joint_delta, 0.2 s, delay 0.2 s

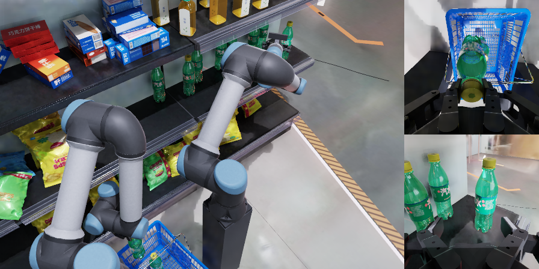R joints -248 -38 80 -200 -76 -6, 505 -1000 811, 55 -75 -37, -80 -59 0, 85. L joints -233 -38 149 -193 -104 -60, 215 87 451, -27 -4 -96, 14 -99 0, 28. Camera -455 218 1801, 53 -40 -75, -60 -80 0

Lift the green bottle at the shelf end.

R511548401550424533501 L500500500500500500472
